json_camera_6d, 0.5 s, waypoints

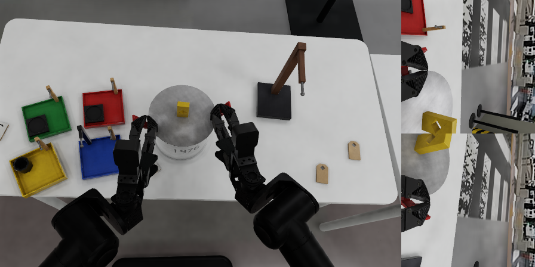R 52 -64 878, -22 -74 64, 98 -16 15, 0. L -139 -32 847, 4 -75 66, 99 9 5, 0. Camera 962, 8 -36 -93
{"right": {"position": [0.052, -0.064, 0.878], "rotation": [0.014, -0.653, -0.757, 0.976, -0.156, 0.152], "gripper": 0.000}, "left": {"position": [-0.139, -0.032, 0.847], "rotation": [0.098, -0.656, -0.749, 0.995, 0.092, 0.049], "gripper": 0.000}}

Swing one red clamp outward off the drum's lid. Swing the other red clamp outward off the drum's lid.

{"right": {"position": [0.072, -0.062, 0.892], "rotation": [0.011, -0.655, -0.756, 0.977, -0.153, 0.147], "gripper": 0.000}, "left": {"position": [-0.162, -0.026, 0.853], "rotation": [0.098, -0.653, -0.751, 0.995, 0.087, 0.054], "gripper": 0.000}}
